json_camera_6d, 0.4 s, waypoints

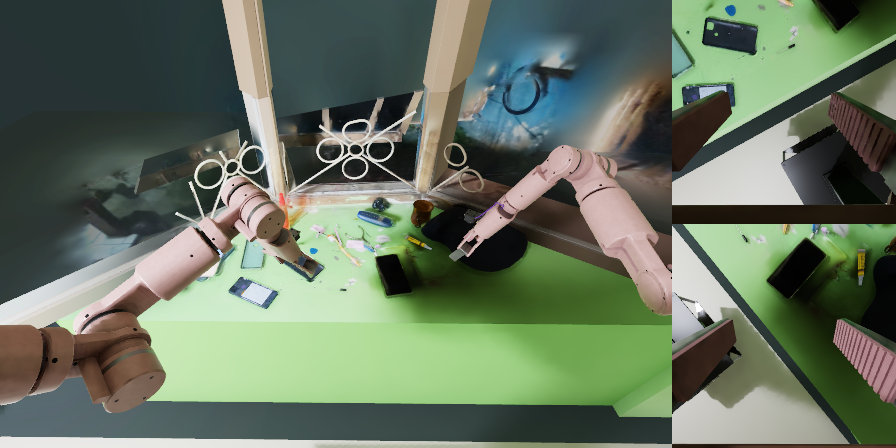R 326 65 846, -27 55 79, 64 -51 58, 81. L -97 110 806, 19 49 85, 87 33 -38, 81. Base. Camera 901, 0 -75 -66
{"right": {"position": [0.326, 0.065, 0.846], "rotation": [-0.722, -0.659, 0.210, 0.635, -0.512, 0.578], "gripper": 0.081}, "left": {"position": [-0.097, 0.110, 0.806], "rotation": [0.462, -0.810, 0.360, 0.866, 0.326, -0.380], "gripper": 0.081}, "base": [0.000, 0.000, 0.000]}

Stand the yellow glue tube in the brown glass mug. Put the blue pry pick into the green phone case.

{"right": {"position": [0.326, 0.065, 0.846], "rotation": [-0.722, -0.660, 0.208, 0.636, -0.512, 0.578], "gripper": 0.081}, "left": {"position": [-0.097, 0.110, 0.806], "rotation": [0.462, -0.810, 0.361, 0.866, 0.325, -0.379], "gripper": 0.081}, "base": [0.020, 0.001, -0.001]}
